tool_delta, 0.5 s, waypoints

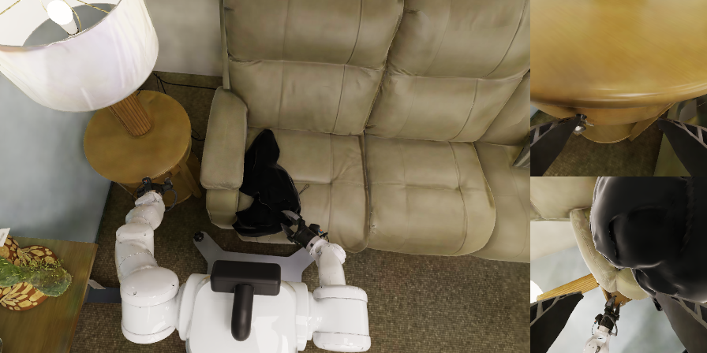R 95 1319 322, -68 28 68, -5 90 -43, 86. L -468 1365 502, -19 70 69, 94 -8 33, 86. Camera 1310, 1 93 37, 100 -2 0

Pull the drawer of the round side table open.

L482498487500499500501
